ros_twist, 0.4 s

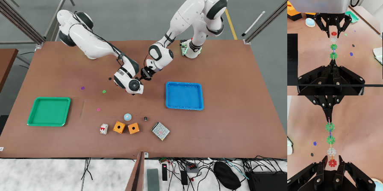R 452 -117 109, -30 -21 -93, 72 59 -37, 45. L 354 -9 115, 15 -64 -75, -69 -61 38, 2. Camera 848 29 1043, -34 -1 -94, 0 100 -1

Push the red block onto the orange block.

right_twist: {linear: {x: 0.002, y: 0.002, z: 0.000}, angular: {x: 0.01, y: 0.01, z: -0.04}}
right_gripper: {position: 0.045}
left_twist: {linear: {x: -0.001, y: 0.000, z: 0.000}, angular: {x: 0.00, y: 0.00, z: 0.00}}
left_gripper: {position: 0.000}
